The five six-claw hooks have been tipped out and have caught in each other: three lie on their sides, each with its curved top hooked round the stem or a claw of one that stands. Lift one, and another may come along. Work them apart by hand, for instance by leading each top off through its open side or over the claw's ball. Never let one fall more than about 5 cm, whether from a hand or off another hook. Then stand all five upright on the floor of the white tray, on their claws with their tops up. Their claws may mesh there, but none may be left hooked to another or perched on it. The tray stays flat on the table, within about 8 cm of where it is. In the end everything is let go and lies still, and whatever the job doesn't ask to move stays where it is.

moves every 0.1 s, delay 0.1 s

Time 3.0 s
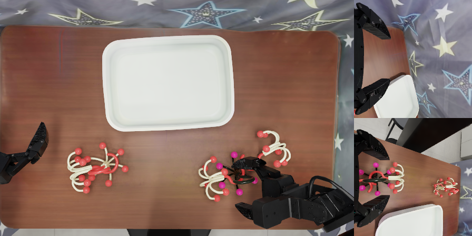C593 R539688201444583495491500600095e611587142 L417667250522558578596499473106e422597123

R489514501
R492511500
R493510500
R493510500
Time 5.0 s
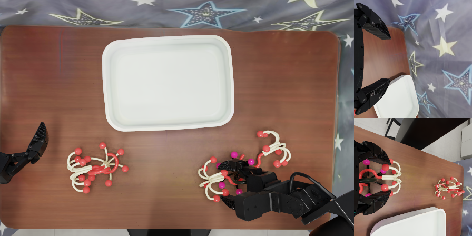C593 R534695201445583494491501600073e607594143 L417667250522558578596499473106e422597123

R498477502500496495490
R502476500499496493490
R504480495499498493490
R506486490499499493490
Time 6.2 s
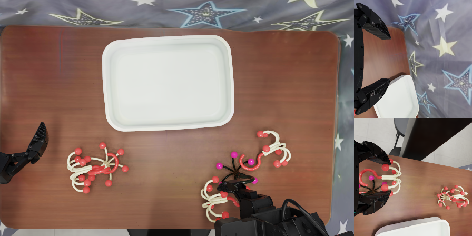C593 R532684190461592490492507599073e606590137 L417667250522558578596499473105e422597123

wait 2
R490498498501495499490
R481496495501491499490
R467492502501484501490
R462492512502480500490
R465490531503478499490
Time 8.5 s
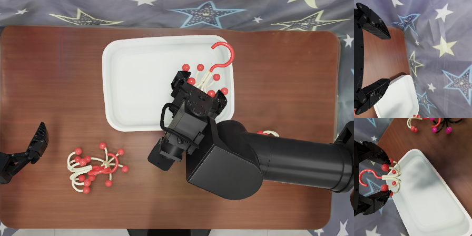C593 R520672267524588540414500552073e586611217 L417667250522558578596499473105e422597123

R505510525514494491490
R504512517510496494490
R503514512507498496490
R502509506503499498490
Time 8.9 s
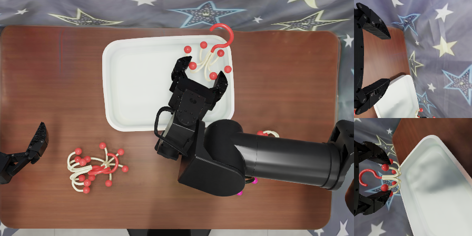C593 R522676277529576559411500545073e584612218 L417667250522558578596499473105e422597123

R501505501
hold
hold
hold
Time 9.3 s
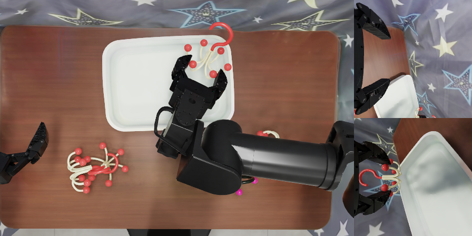C593 R522677278529574560410500544073e583613217 L417667250522558578596499473105e422597123

R501512500500500499505
R501524500
R502531498
R502531499
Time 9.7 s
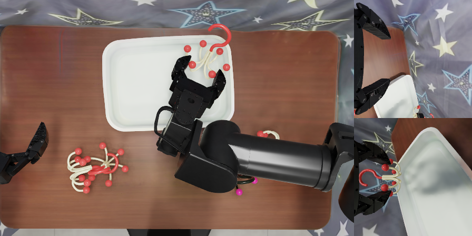C593 R522683278529574560410500544073e582614216 L417667250522558578596499473105e422597123

R502527499
R501523499e490509489
R501519498e491509489
R501518497
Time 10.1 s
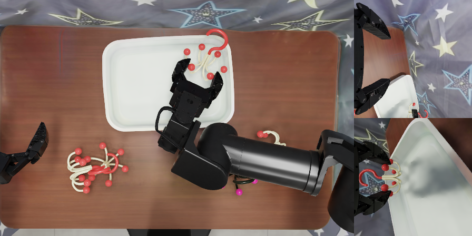C593 R522693278530574560410500544073e578617213 L417667250522558578596499473105e422597123

R497515492
R494514487500501500500
R493518485497501502500
R495522487495501502500
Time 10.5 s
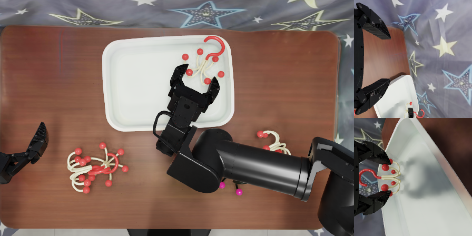C593 R520699275530575560410500544073e575620210 L417667250522558578596499473105e422597123

R499523492496501501500
R499522495497500501500
R501513497
R502504499
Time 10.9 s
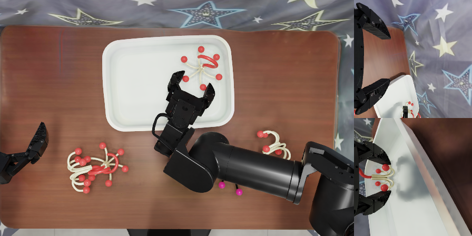C593 R519708272528578556410500544073e572621208 L417667250522558578596499473105e422597123

hold
hold
R501500500500501500514
R501500500500500500513
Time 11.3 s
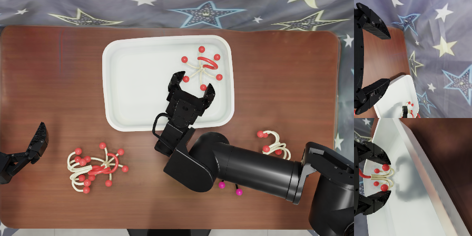C593 R519708272528578556410500545074e572621208 L417667250522558578596499473105e422597123

R500500500500500500510
hold
hold
hold
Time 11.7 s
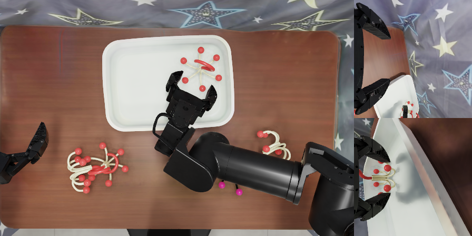C593 R519708272528578556411500545085e572621208 L417667250522558578596499473105e422597124

hold
R497490493 L505502494495504502489
R494480486 L510503489489509504489
R497471474499502501500 L516503483483515507491e454483509
R505467465498504502500 L519503478480518509495e445483519
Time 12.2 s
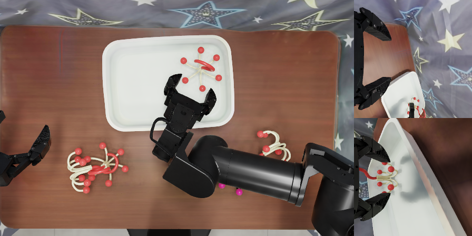C593 R518703268529578555411501546085e575621207 L420669247526567569594498466098e415595125

R517471457498506503510 L522503476480520511500
R527475454497508504510 L523504477480520512500
R535479452496509504508 L524504478481521514500
R536480454497509504500e536492462 L524502479482521515500
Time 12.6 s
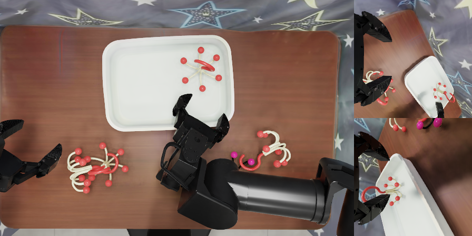C593 R526691252531581549416499555093e586619200 L427672236527589537582499442094e394591139

R538483453497509504500e535490457 L524503479484520516500
R540484451496511505500 L523503480487522514500
R525490471497507503500 L517501490491513510500
R525491473498506502500 L511501490491511515500e484484610
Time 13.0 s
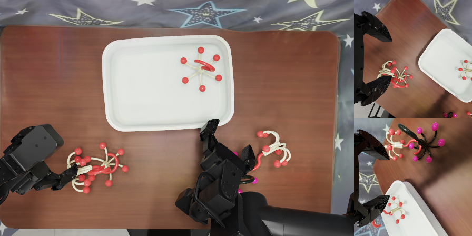C593 R541684234532585542424497565095e599614186 L436674226516598511562498422094e382595167

R534486465498508504500e527479465 L513500485488514522500e505495631
R542486454497510504500e533471458 L515497476484521530500e525498650
R541485454497511504500 L511493471482527538500e547492667
R531489465497508503500 L502489471483532547500e572476686
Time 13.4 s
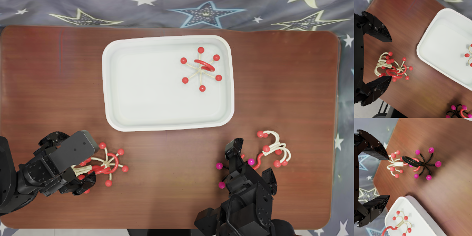C593 R554679220532587536433494574095e609606176 L448679220513599502555495416094e382597188

R523492475498505502500 L486489474484536557500e607455700
R511496488e508487485 L460491482489536562500e616447683
R504499494e502494486 L432495493495536568500e621440663
L408499511502531566500e601437630
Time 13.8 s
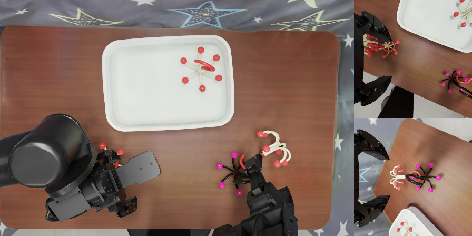C593 R562676212533589532438494578095e615598170 L475677203507598481535479408094e400599221

L398501528508525559500e577440596
L409500539511517545500e551450561
L442498533509508526500e525469530
L481499514504502508500
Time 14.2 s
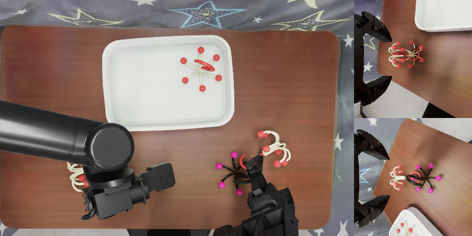C593 R562676212533589532438494578095e615598168 L452677208459590489520498402094e418588244

L498500501
hold
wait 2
L497511500
L494523499499500500500
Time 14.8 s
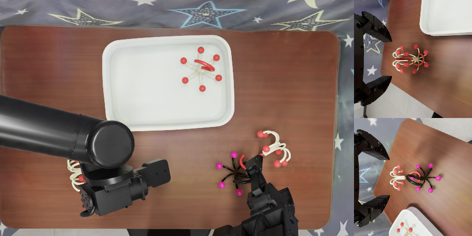C593 R562676212532589532438494578095e615598168 L449678210455589492519501402094e420587245

L490530495
L487532495e503506498
L489525495e505499503
L491515500
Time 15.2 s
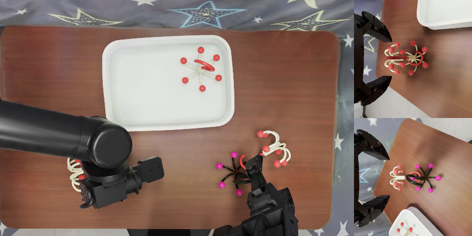C593 R562676212532589532438494578095e615598168 L446689208456589490519499402094e420591243

L494511499
L495509497
L494509497e501499501
L494509497e502498502
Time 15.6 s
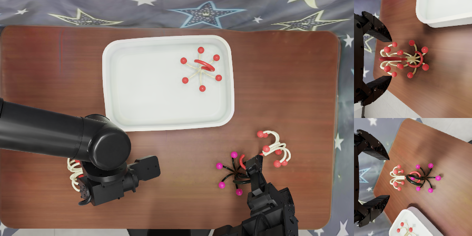C593 R562676212532589532438494578095e615598168 L443694208455589491519500402094e421592243

L497505500
hold
hold
hold
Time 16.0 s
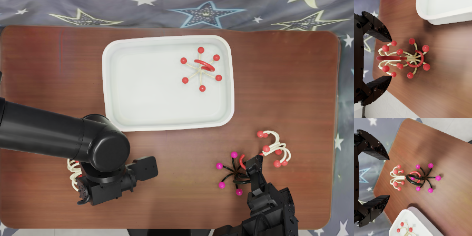C593 R562676212532589532438494578095e615598168 L442696208455589491519499402094e421591243

hold
L500500500500500499460
L500499500500500499460
L500499500500500500460
L500499500500500500460
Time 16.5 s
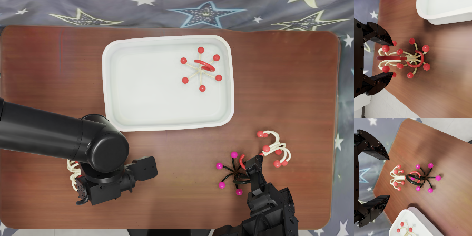C593 R562676212532589532438494578095e615598168 L442696208456589491519499402075e421591243

L500500501500500500460
L500500500500500500460
hold
L497495499501499498490
L494490498502499495490
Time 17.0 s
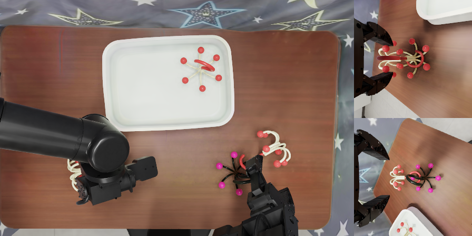C593 R562676212532589532438494578095e615598168 L442695208456589491519499402075e420591243

L496486497503499493490
L500483496504499491490
L506482492503500491490
L509483488502502492490
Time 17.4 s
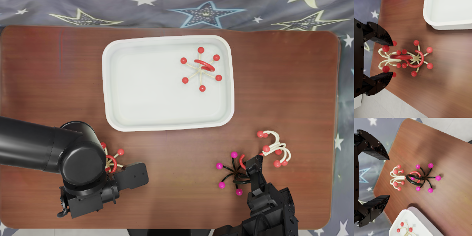C593 R562676212532589532438494578095e615598168 L441690206465594495520502402075e410587241

L509484485501504494490e495492501
L505484482500505496490e499492503
L500485483500505497490
L499487483500505498490
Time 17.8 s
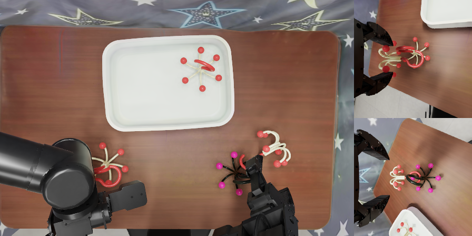C593 R562676212532589532438494578095e615598168 L444683201473596498515502401075e406584240

L498493490
L499498495e504497504
Le504496504
hold
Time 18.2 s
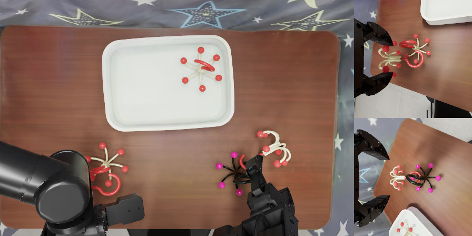C593 R562676212532589532438494578095e615598168 L443681198474597499512502401075e406583240

hold
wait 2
L503488497498501503490
L505476495496502506490
L512462507495503507490
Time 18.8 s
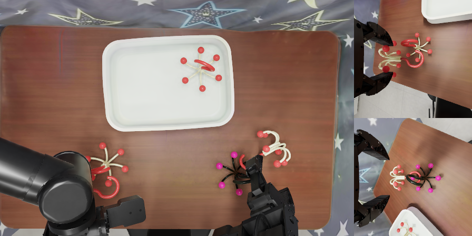C593 R562676212532589532438494578095e615598168 L444676195469595495511499401075e411579244

L516452518495503507490e544451535
L522455539499502500490e526437528
L521461553501500494490
L521473558502497488490
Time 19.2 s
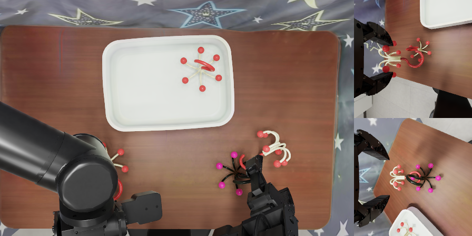C593 R562676212532589532438494578095e615598168 L450660203466593490509492401075e419566252

L522483560504495483490
L521493559505495481490
L521498557505495480490
L521503552504494479490e458517469
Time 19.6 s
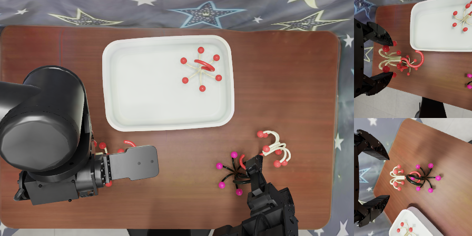C593 R562676212532589532438494578095e615598168 L459655229493600493512494401075e402561244

L521506551504494478490e461514466
L521510549505496478490
L521513549505496477490
L520517548506496477490e473511465
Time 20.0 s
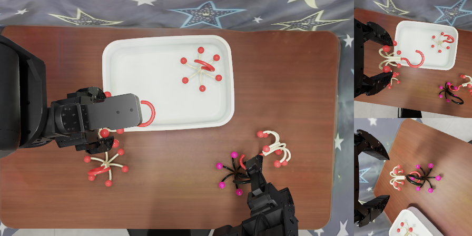C593 R562676212532589532438494578095e615598168 L467658248520598499516496401075e389566233

L516520545506496478490
L514524539504496479490
L512525539504496481490
L509525534503496484490
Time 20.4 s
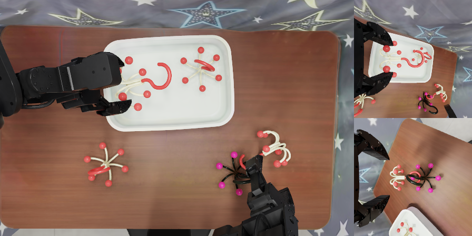C593 R562676212532589532438494578095e615598168 L476665267551586509519499402075e382571223

L507524529503497487490
L505523519502498491490
L503522512501498494490e507520498
L501513505e504513498
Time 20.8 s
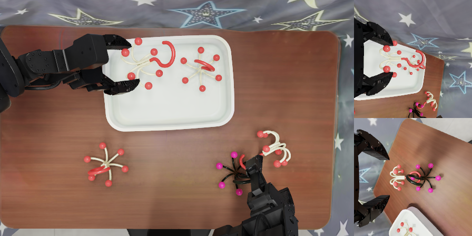C593 R562676212532589532438494578095e615598168 L480673278564575515523500403075e384578222

L500504502
L500499502
L500499502
L500499502
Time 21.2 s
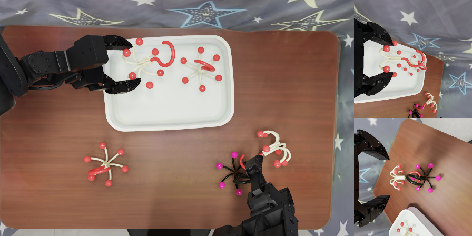C593 R562676212532589532438494578095e615598168 L480676278565574515523499403075e385581221

hold
hold
hold
L501512500500501500505
L502525500
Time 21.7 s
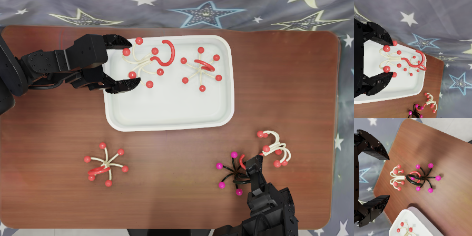C593 R562676212532589532438494578095e615598168 L480676279565574515523500403075e385581222

L500534497
L499536496
L499531498
L499526498
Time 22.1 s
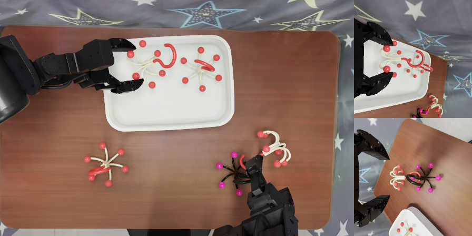C593 R562676212532589532438494578095e615598168 L481688279566574515522500403075e389587223

L497521498
L496520497
L490516496499500503500
L484514494499500505500e498504494
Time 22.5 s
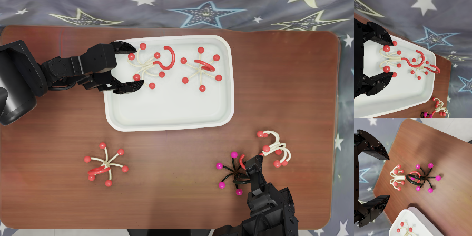C593 R562676212532589532438494578095e615598168 L480695278565574515523500403075e392591223

L484511495498500509500e499500498
L486511496497499513500
L492508497497500514500
L495507497497501514500
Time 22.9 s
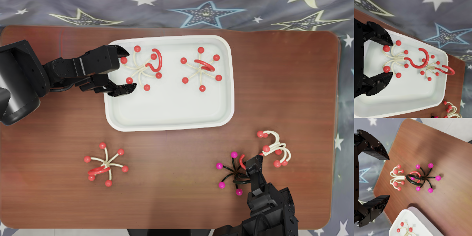C593 R562676212532589532438494578095e615598168 L473700277552585512523500403076e394591225

L495507497496501514500
L496507497496500514500
L496507498497500514500
L497508498497501514500
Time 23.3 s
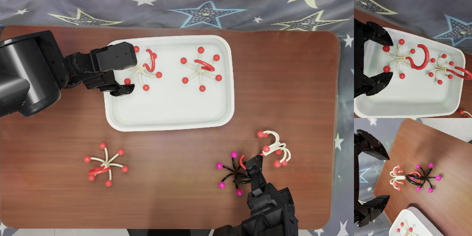C593 R562676212532589532438494578095e615598168 L471703276536593508523500403075e399590231

L496509498497501514500
L495509499497500514500
L495511499497500513500
L497513499498500511500e526511507
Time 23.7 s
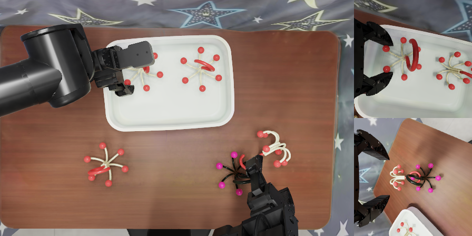C593 R562676212532589532438494578095e615598168 L470706276517598504523500403075e408592237

L497509499499500506500e514509501
L498504498
L497501500
L497501500
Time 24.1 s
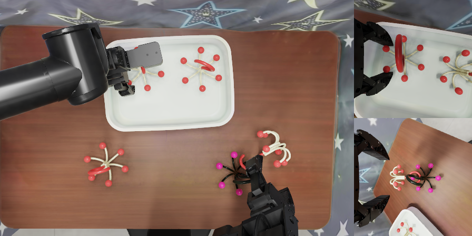C593 R562676212532589532438494578095e615598168 L470709276511599503522500402075e414594238

L497501500
L497501500
L498501499
hold
hold
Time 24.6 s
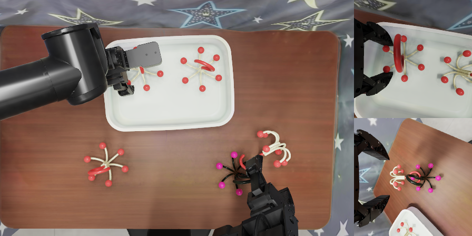C593 R562676212532589532438494578095e615598168 L470709276510599503522500403075e414594238

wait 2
L500500500500500500514
L500499500500500500510
L500499500500500500507
hold
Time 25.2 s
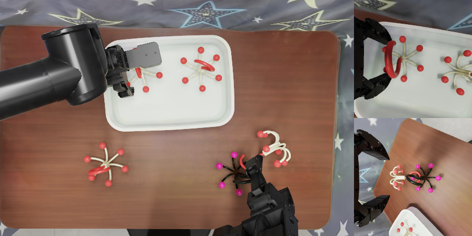C593 R562676212532589532438494578095e615598168 L469709276510599503522500403084e414594238

hold
hold
R505511505 L499488500
R510523510 L498475499
R516530515500499499500 L495463493501500498500
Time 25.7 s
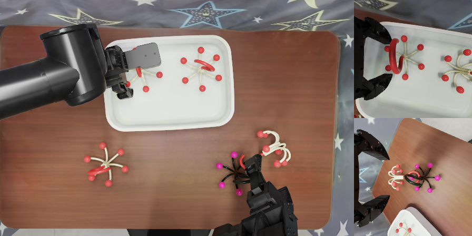C593 R563681213531590532438494578095e615598169 L468705275510600502523500403085e410592237

R517533517 L493458484501501497500
R515526514e498503500 L488461467501502494465
R511519510e497503497 L488465456502502492465
R507514505 L484472447501501491472e450488455
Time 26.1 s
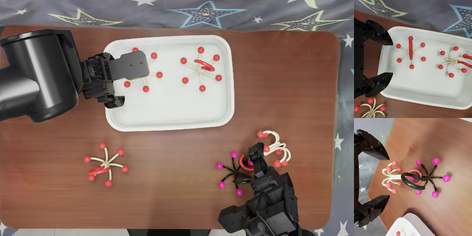C593 R568690218531589532437494577095e615599170 L464691266515599504522501402070e398586232

R506511504 L485476445501502491488e453486450
R505510504 L483480443501502491500
R504509505 L484482442501502490500
R503505504 L482486440501501491500
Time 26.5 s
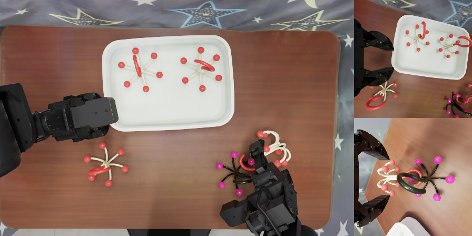C593 R569695219532589532437495578095e614600170 L457681245528596506519501402050e379578212

R501502503 L482488437500501491500
R501500502 L484491437500501491500
L484494436499500491500
L488497448499500493500
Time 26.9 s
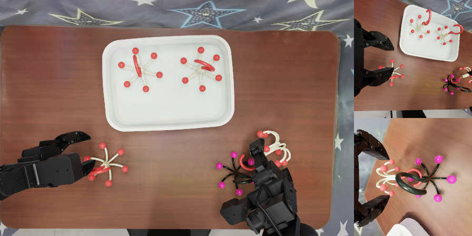C593 R570696219532589532437495578095e614600170 L450676223541591509518502402050e368564189

L491499462499500495500
L497499481
L497501492
hold
